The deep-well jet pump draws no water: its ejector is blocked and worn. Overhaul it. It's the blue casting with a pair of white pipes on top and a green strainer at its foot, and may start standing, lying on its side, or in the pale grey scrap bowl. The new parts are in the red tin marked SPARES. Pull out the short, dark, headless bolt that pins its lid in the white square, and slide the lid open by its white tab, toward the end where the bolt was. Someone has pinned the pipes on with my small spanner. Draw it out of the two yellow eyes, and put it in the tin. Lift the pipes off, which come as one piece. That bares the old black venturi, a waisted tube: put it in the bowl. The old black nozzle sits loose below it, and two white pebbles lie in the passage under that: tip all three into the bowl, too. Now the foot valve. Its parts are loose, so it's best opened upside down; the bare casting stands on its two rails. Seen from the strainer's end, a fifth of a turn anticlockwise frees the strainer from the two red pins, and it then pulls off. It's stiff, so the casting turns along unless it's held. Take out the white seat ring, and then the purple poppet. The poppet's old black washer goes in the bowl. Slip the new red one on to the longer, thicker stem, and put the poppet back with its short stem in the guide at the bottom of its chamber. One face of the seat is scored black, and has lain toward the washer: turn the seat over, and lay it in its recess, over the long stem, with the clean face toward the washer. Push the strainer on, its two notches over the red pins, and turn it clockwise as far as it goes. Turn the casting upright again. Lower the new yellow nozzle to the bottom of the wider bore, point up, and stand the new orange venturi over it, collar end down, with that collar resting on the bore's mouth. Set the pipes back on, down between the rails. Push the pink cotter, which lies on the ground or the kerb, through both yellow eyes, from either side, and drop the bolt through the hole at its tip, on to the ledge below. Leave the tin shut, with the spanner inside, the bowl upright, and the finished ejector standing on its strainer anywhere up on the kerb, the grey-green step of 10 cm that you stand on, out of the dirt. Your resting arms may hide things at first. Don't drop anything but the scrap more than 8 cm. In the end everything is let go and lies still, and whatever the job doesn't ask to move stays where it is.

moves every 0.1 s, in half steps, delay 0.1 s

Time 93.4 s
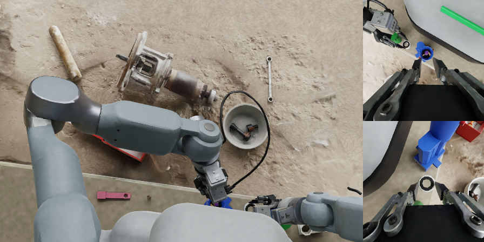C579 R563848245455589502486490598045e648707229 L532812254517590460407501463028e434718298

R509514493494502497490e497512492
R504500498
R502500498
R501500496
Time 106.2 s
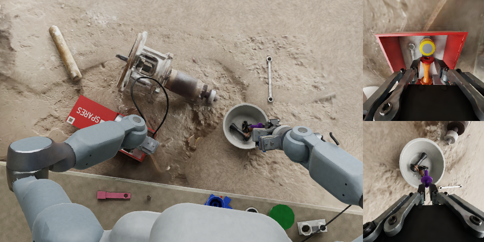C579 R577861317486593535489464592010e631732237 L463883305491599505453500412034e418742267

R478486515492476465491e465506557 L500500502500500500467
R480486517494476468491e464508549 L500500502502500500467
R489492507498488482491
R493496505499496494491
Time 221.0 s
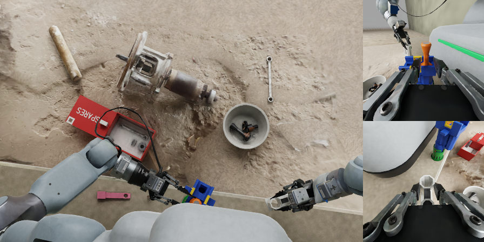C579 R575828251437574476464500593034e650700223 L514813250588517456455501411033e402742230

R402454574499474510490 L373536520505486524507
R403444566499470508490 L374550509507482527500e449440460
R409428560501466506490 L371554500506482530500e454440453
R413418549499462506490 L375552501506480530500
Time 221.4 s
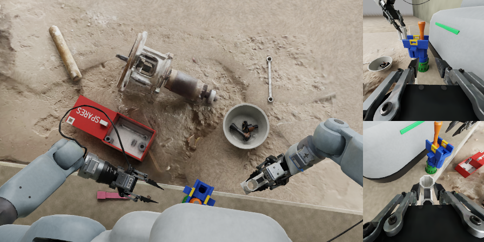C579 R556819263439570461446499584034e644708238 L489821255588534466465498406041e391730226

R418404538499460504490 L371554504508480529500
R425400531500458502490 L371554500506482530500
R428394525500458502490 L369554500506482532500
R428392521500458502490 L369554502506482532500e482460472
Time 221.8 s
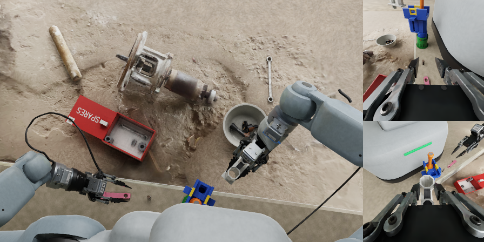C579 R541800269452567444424499565034e635709256 L464832256582553481479498402041e384719221

R440410519500464500490 L369554500506482530500e488470469
R452426516500472500490 L370556504506480530500
R477464511500486500490e468454550 L385548502503482528500
R491488507e486450532 L403538502503486522500
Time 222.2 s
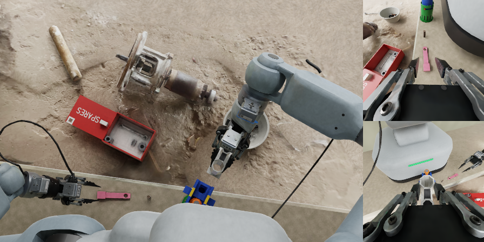C579 R529783272465566434411499545034e624705271 L439843257571570494492499400041e382713217

R508504503 L449520498501494512500
L480508498
hold
hold
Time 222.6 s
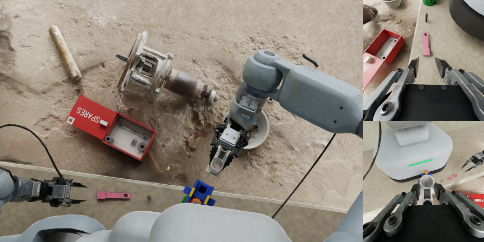C579 R530783273467567434410499544034e623699275 L429847257566575497496500400041e381712216

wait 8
R487500473 L516520500
R471500447 L534540498502498500500
R464498422500500500490e504484501 L550552496
R463498414e502480504 L548554494
R467498413 L536542502
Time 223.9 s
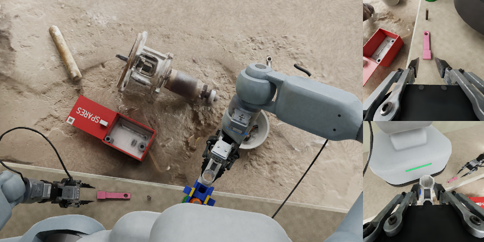C579 R524783265465567435411499546034e623699275 L435853257566575498497501400041e384717214

R465498416502498500490 L524530499
R469508431 L512516499
R477518444 L508508497
R490516471 L504504498498498500460
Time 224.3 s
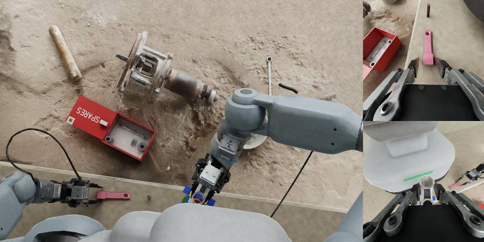C579 R517784250465568436411499546034e623699275 L440859258566575499497501400041e388724213

R498504486 L501504496498498500460
L501502496500500498470
L501502496500500498476
L501502496498500500476
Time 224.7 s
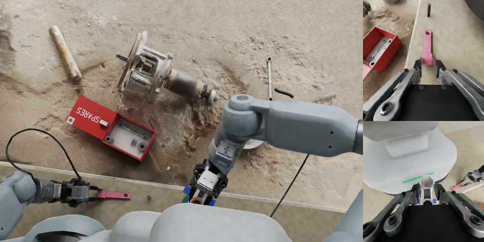C579 R516785247465568435411499546034e622700275 L440860258566575499498501400024e388725213

L501502496498500500476
L501502496
L501502496
L501502496
L501502496
L501502496
L501502496
L501502496
L501502496
R500506500 L501502496
R500512500 L501502496
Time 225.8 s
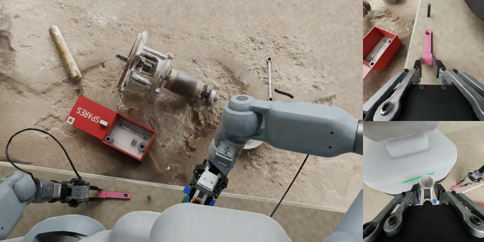C579 R516786247466568435411499546034e622701275 L440860258566575499498500400024e388725213

R500514500 L501502496
R500514500 L501502496
R500516502 L501502496
R498514502 L501502496
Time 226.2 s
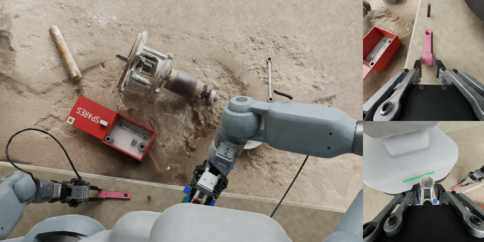C579 R516788247466568435411499546034e622702275 L440860258566575499498500400024e388725213

R498514502 L501502496
R500514500 L501502496
R500514500 L501502496
R500514500 L501502496
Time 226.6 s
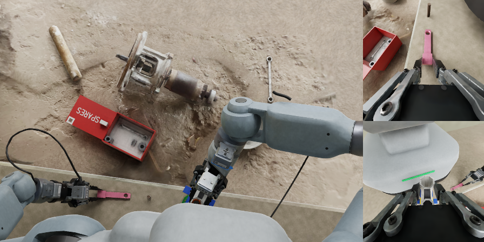C579 R516790247466568435411499546034e621703275 L440860258566575499498500400024e388725213

R498516502 L501502496
R500514502 L501502496
R500514502 L501502496
R500516500 L501502496
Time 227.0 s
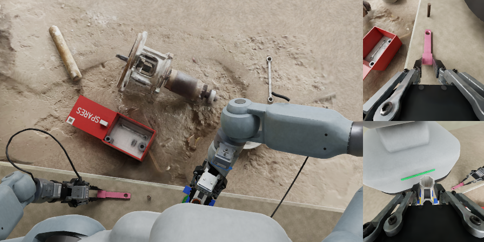C579 R516793247466568435411499546034e621704275 L440860258566575499498500400024e388725213

R498514500 L501502496
R500514500 L501502496
R500516502 L501502496
R500514502 L501502496
